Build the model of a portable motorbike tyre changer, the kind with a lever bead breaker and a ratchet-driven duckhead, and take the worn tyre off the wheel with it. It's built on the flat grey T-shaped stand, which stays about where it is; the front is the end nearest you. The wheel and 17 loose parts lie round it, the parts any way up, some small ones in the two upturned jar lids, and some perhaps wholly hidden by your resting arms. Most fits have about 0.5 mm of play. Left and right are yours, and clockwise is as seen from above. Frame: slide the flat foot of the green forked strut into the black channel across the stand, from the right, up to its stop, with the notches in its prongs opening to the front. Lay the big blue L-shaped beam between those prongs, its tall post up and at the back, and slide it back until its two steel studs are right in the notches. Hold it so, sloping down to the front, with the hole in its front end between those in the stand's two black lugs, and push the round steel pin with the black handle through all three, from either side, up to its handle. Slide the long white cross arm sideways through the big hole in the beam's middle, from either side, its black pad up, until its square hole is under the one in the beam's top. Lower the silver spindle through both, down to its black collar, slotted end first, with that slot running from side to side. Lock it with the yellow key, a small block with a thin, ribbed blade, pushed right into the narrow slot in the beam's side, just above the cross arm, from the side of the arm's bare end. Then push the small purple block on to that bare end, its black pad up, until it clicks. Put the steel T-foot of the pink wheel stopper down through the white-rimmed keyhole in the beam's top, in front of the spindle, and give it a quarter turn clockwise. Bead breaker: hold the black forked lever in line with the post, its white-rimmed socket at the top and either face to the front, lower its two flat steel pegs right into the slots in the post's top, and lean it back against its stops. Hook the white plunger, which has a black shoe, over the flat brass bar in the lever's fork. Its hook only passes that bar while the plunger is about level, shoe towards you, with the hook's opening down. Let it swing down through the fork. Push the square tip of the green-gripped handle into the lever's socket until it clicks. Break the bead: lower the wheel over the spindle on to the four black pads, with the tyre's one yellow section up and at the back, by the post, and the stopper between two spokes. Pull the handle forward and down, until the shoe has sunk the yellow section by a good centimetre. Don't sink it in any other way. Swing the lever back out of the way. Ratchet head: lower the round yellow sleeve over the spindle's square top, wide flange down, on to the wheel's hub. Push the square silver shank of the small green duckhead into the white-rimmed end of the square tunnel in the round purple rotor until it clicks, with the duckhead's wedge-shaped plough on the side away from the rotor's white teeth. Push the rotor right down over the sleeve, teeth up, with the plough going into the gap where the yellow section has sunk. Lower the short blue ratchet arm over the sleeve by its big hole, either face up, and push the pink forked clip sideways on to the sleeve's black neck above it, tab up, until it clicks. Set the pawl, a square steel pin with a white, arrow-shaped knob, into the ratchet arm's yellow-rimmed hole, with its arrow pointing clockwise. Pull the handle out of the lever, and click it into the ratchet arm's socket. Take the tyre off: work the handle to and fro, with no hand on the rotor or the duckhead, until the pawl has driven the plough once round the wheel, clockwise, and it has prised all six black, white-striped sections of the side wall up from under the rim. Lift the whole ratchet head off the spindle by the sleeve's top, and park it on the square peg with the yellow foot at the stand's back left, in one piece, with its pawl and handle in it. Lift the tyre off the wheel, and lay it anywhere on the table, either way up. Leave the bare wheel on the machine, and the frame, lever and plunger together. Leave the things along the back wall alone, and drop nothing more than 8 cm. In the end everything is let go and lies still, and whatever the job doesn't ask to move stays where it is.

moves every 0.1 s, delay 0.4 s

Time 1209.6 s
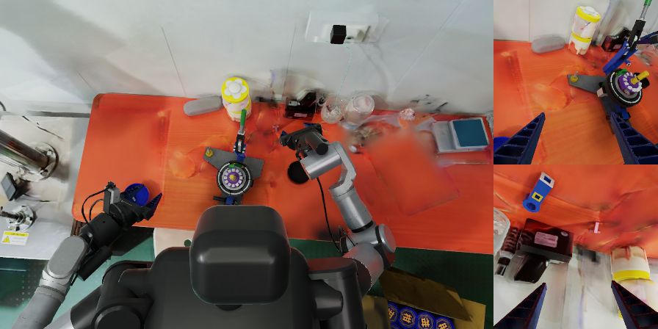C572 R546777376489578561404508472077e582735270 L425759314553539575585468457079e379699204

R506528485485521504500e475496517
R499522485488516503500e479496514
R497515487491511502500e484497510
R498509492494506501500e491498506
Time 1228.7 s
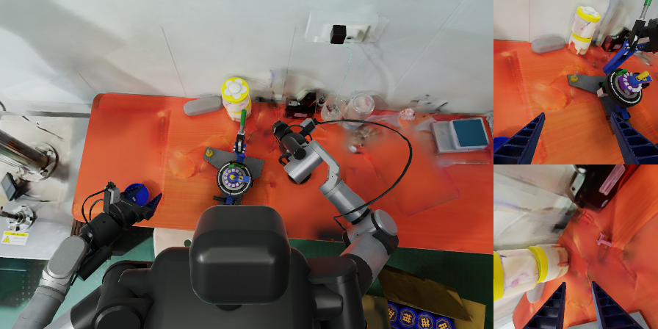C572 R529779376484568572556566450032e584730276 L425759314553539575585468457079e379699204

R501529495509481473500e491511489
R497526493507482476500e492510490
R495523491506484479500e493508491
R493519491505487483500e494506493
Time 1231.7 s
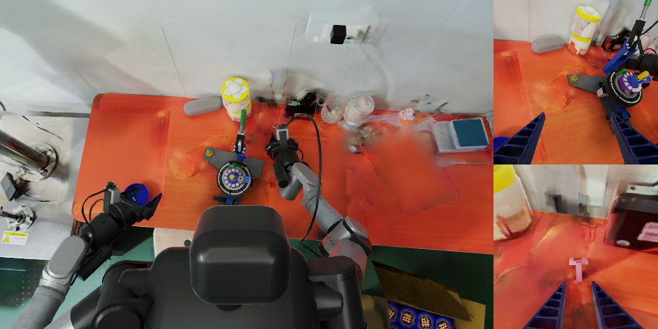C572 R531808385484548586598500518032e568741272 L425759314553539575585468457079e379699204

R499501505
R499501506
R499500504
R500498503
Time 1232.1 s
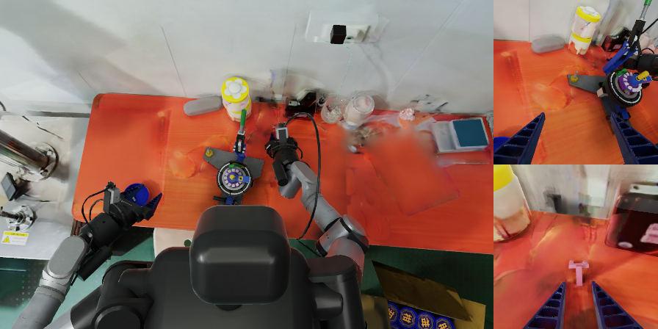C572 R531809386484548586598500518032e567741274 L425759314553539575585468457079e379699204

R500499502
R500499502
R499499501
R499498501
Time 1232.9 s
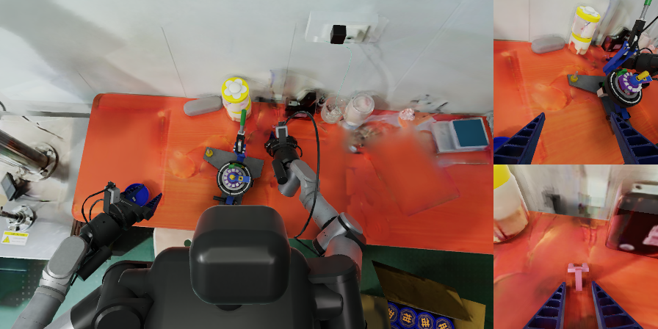C572 R530810388484548586598500518032e565741275 L425759314553539575585468457079e379699204

R500500500499501499468
R498499500500499500482
R500501500500499500495
R502501499500500499495
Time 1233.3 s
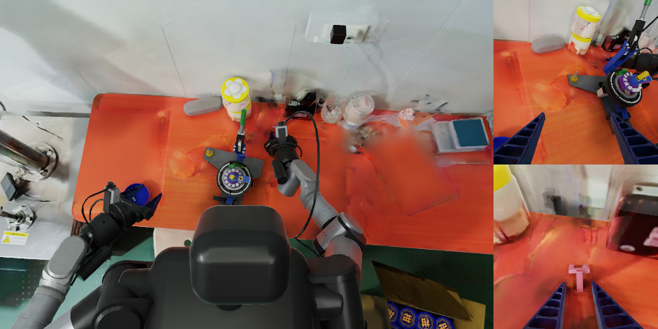C572 R531809388485549586598500517025e565740275 L425759314553539575585468457079e379699204

R501501499500501499495
hold
hold
hold
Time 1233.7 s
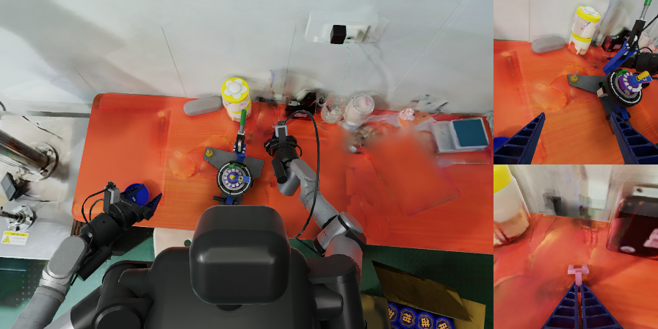C572 R530809388485548586598500518006e565740275 L425759314553539575585468457079e379699204

hold
hold
hold
hold
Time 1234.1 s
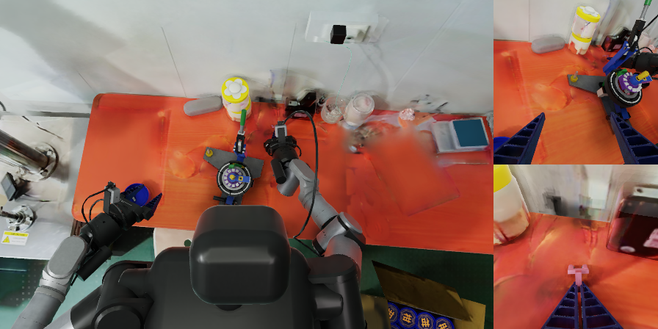C572 R530809388485548586598499517006e566740275 L425759314553539575585468457079e379699204

hold
R499484498
R498468497
R487462481
R479465464
R475469455
R476467457
R476467457
R476467456
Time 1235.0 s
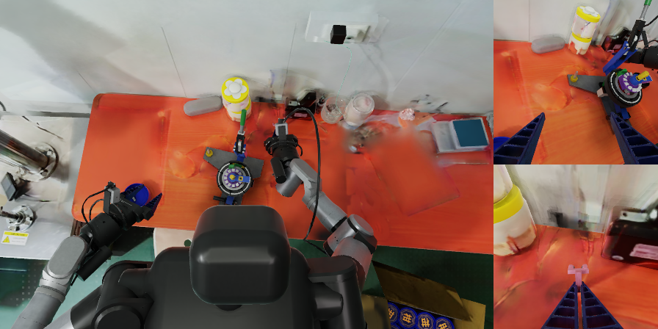C572 R529798383487549586599499516006e573739272 L425759314553539575585468457079e379699204

R484480474
R493494491
hold
hold
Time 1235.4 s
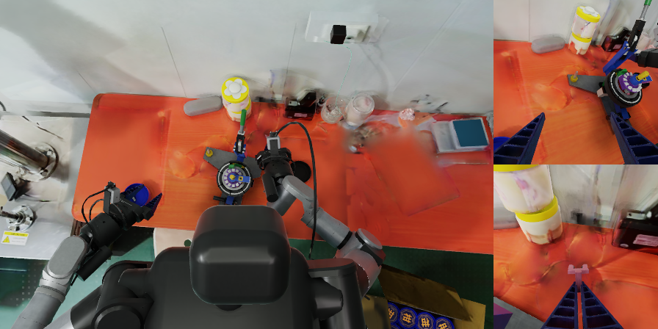C572 R521785365487549586599499516006e578741263 L425759314553539575585468457079e379699204

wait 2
R501499500501499499495e502499500
R502498501502498497495e502499498
R503495502504496494495e501500496
R506492504507495490495e502501494
R508489505510494487495e502501493
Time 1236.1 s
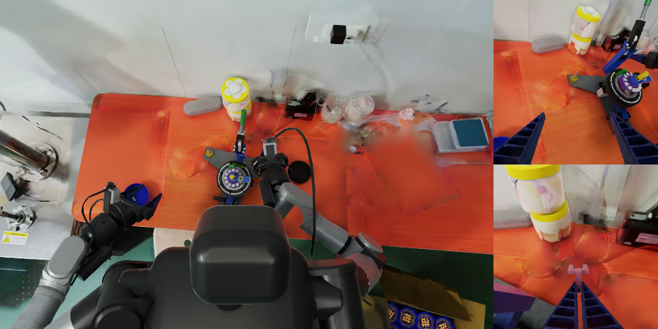C572 R518782361485548586599499517006e578742260 L425759314553539575585468457079e379699204

R509487504511493483495e503501491
R509486502512492480495e503501489
R507483501514491477495e504501487
R506482498515490474495e504501486
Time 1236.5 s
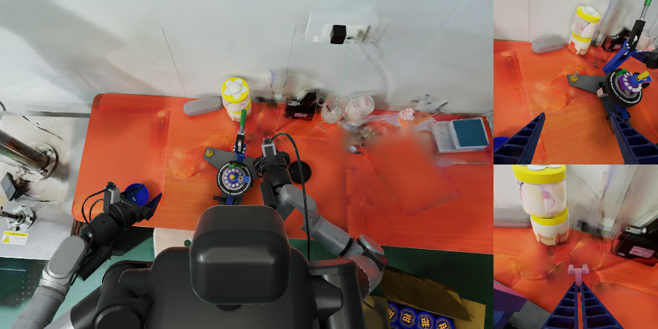C572 R520779362485543589596486523006e579742258 L425759314553539575585468457079e379699204

R504482495515489471495e505500485
R501481493515489469495e504500484
R497481490516489467495e504500483
R495481487517489465495e504499482
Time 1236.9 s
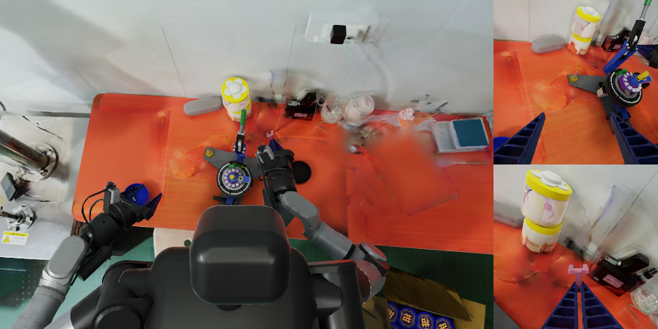C572 R523771364485528595583451527006e580742254 L425759314553539575585468457079e379699204

R491484483516489463495e505499481
R487487480516489462495e504498481
R484489478517488461495e504498481
R482494475516489460495e504497481
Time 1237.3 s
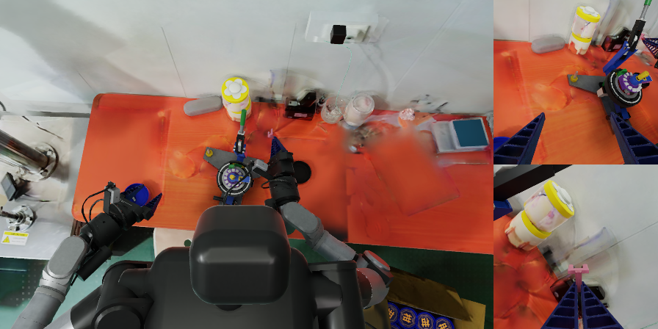C572 R523762361479512597545413521006e582742247 L425759314553539575585468457079e379699204

R482497473517490460495e504496482
R479500471517489461495e504496482
R478506470516490461495e503496482
R479509470516490462495e503496483
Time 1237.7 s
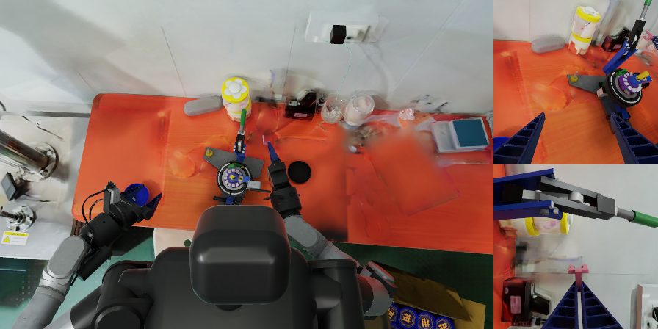C572 R517756352467502594487401498006e584742239 L425759314553539575585468457079e379699204

R480512469515490465495e503495484
R482514470514491467495e503495484
R483515471513491469495e502495486
R485516473512491471495e502495487
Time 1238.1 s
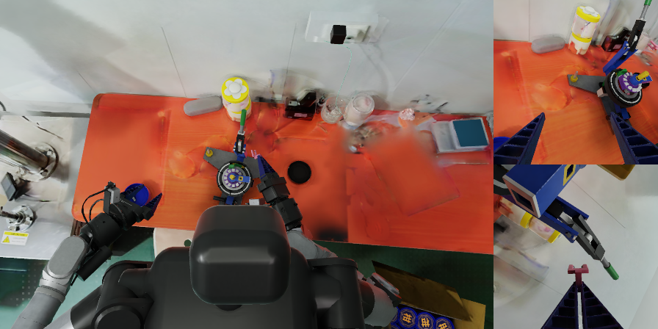C572 R509756340454501589437429468006e585740232 L425759314553539575585468457079e379699204

R488517475511492474495e502495488
R491515478510493478495e501496490
R493514482509494481495e501496492
R495512485507495485495e501497494
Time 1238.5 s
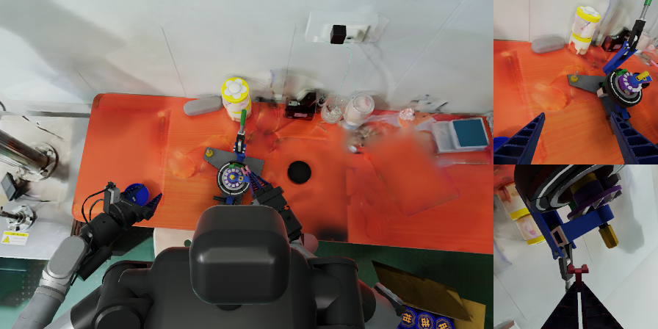C572 R501762328444507583419476447006e586738226 L425759314553539575585468457079e379699204

R496509489505496489495e501498495
R498507493502498494495e500499497
R499503497e500499499
hold
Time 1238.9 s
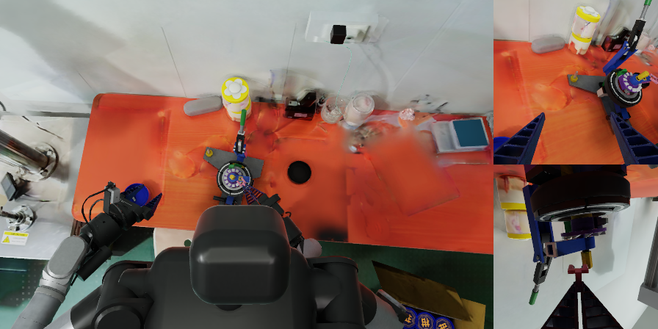C572 R498767320440513579422510438006e587737222 L425759314553539575585468457079e379699204

hold
hold
hold
R499501501
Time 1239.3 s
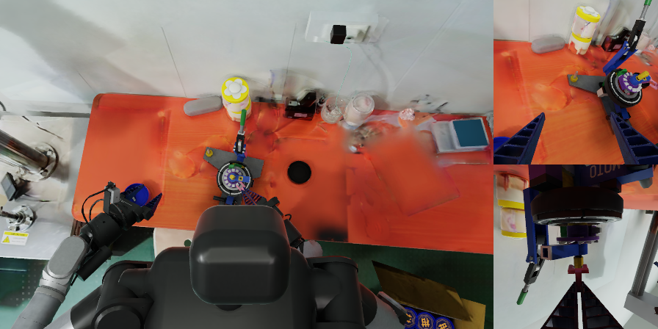C572 R497769317439515578424518437006e587736221 L425759314553539575585468457079e379699204

R498501503
R497501505501499500495
R497500504
R498500503
R497501503
R496501505
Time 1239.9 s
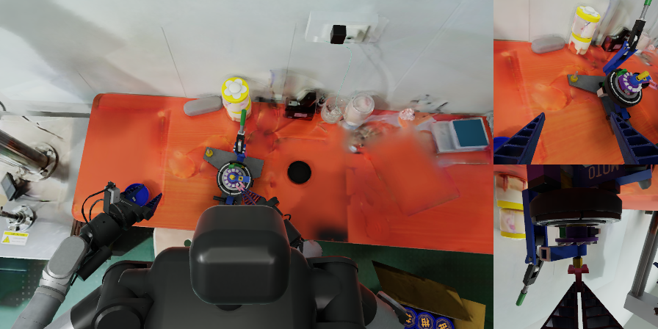C572 R496769318438515577425517437006e587736221 L425759314553539575585468457079e379699204

R498501504
R498500504501500501495
R497500505
R496501504
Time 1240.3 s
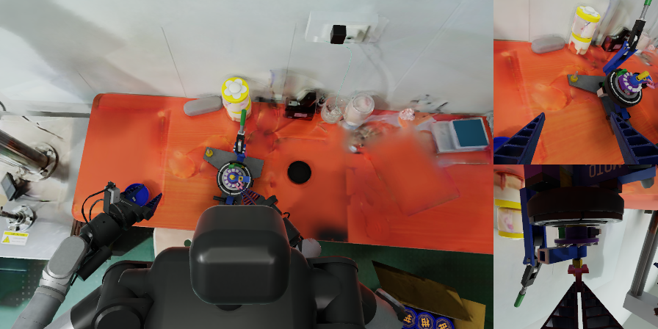C572 R495770319438514577425518436006e586737223 L425759314553539575585468457079e379699204

R498501503
hold
hold
hold
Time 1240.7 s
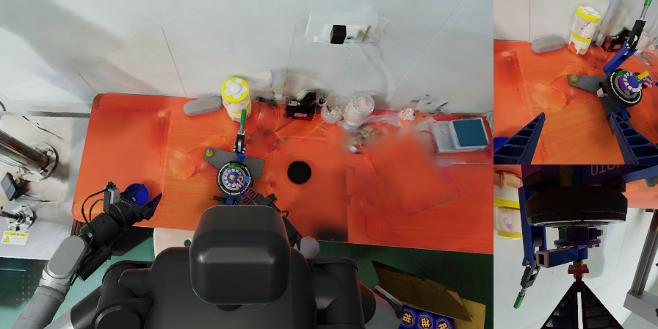C572 R495770320438513577425518436006e586738225 L425759314553539575585468457079e379699204

hold
R498500502499500499495
R497501503498500498495
R499500504497501498495
R500501503
R501499502
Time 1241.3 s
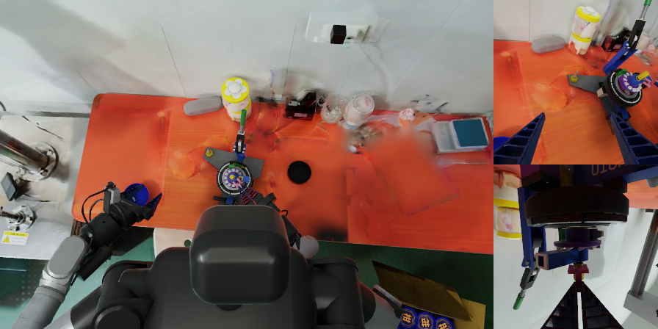C572 R494770321438514577425518436006e585739225 L425759314553539575585468457079e379699204

hold
hold
hold
hold
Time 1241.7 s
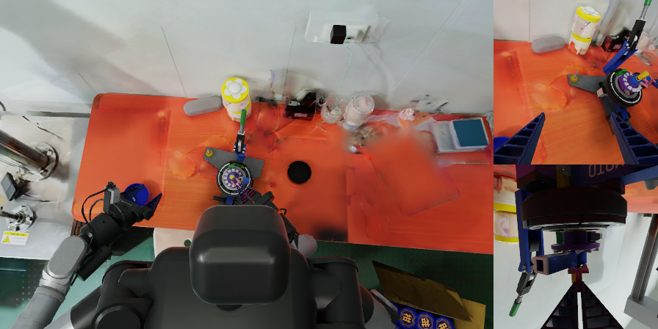C572 R493771322438517577425517436006e582740222 L425759314553539575585468457079e379699204

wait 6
R500500501
R499500501
R499500502
R499500502
R499500503e493503496
R498500503e493503496
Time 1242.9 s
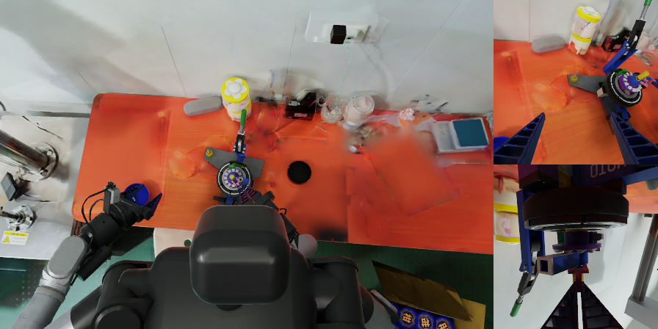C572 R493770322438517577425517436006e582740222 L425759314553539575585468457079e379699204

R500501502
R499501501
R499501502
R499500502
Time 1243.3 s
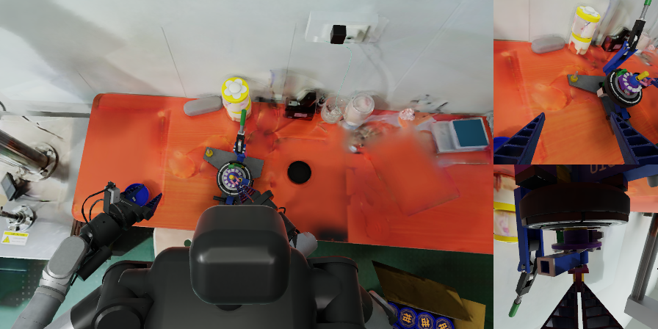C572 R492770323438517577425517436006e580741222 L425759314553539575585468457079e379699204

R499500502
R498500502
R498500503
R498500503
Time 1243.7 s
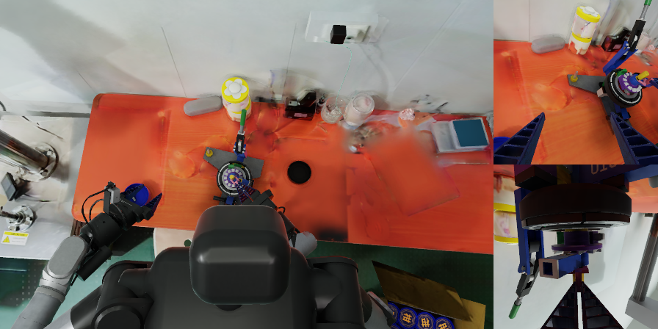C572 R492770323438517577425517436006e579741221 L425759314553539575585468457079e379699204

R499500503
R499500502
R498500503
R497500504
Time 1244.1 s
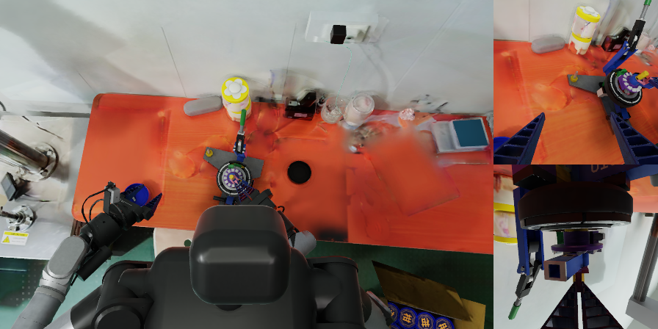C572 R491770324438517577425517436006e579742222 L425759314553539575585468457079e379699204

R498500504
R498500504
R498500504
R498500503
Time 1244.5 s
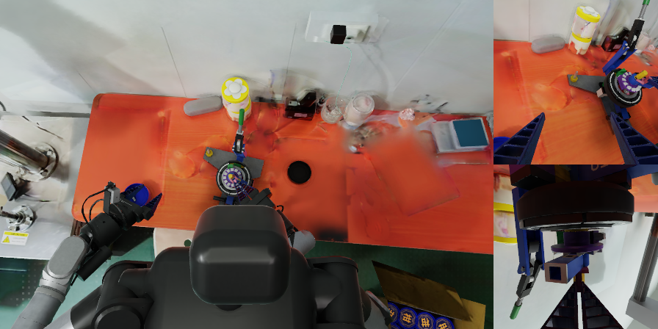C572 R491770324438517577425517436006e578742222 L425759314553539575585468457079e379699204

R499500502
hold
hold
hold
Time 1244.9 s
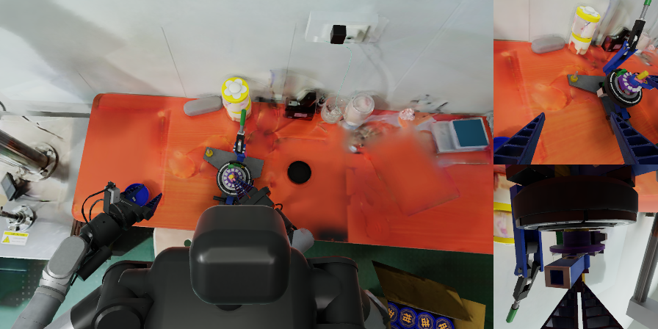C572 R490770326438517577425517436006e577743222 L425759314553539575585468457079e379699204

hold
hold
hold
R500500500500501499514
R500500500500501499513
R500500499500500500509
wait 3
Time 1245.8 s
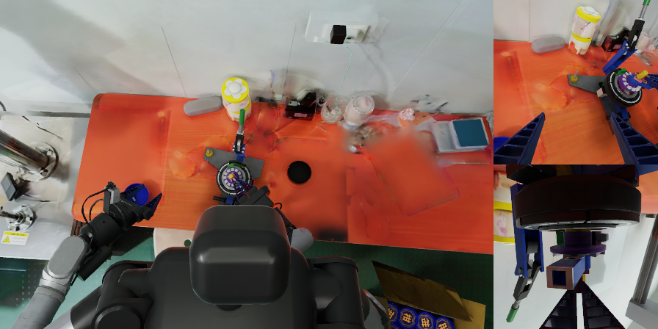C572 R490770326439518577425518436013e576743222 L425759314553539575585468457079e379699204

hold
hold
hold
hold
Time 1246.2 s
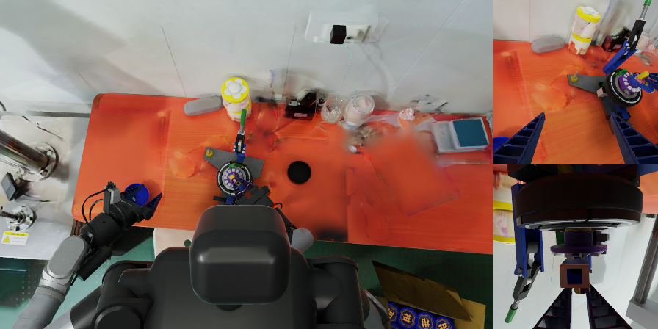C572 R490770326439518577425518436018e576743222 L425759314553539575585468457079e379699204

R504499495500500500522
R507498491500500500522
R509498489500500500513
R509497490
R509496490498500502500
R509494491497500504500
R510493491498500504500
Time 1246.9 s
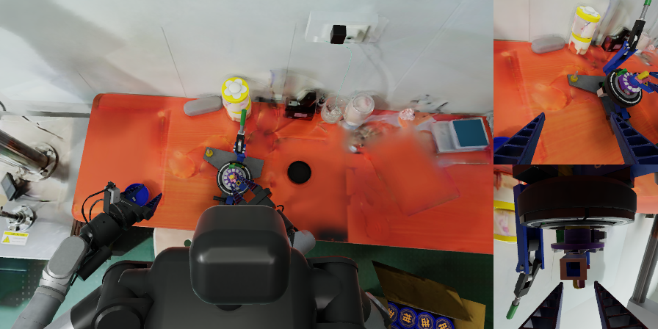C572 R491769324439518577425519436039e578742221 L425759314553539575585468457079e379699204

R508495493499499503500
R505492500495498508500
R503486507491498513500
R503481510491498515500
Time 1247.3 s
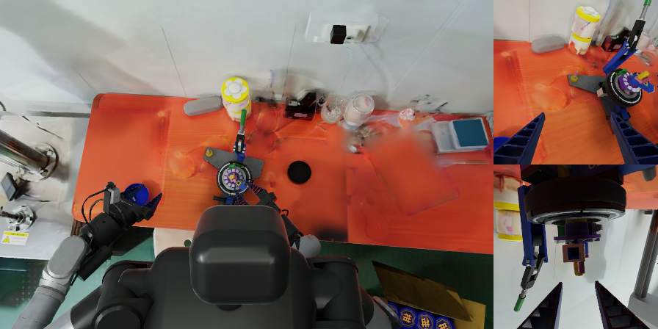C572 R495767320438517577425514436040e582738219 L425759314553539575585468457079e379699204

R504482509491498515500
R503482508492497515500
R503482508492497515500
R503483509491497515500
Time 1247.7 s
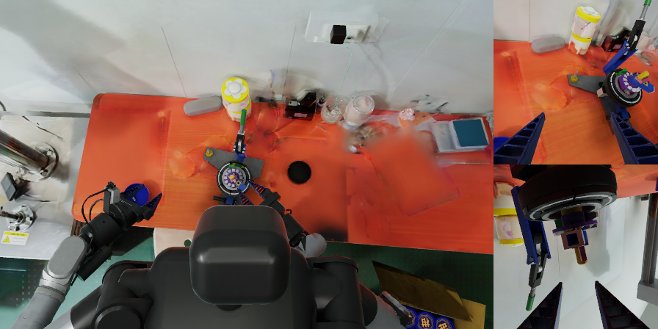C572 R497764320434516574425497434040e589735223 L425759314553539575585468457079e379699204

R503484509491497515500
R502490505496498508500
R501497502
hold
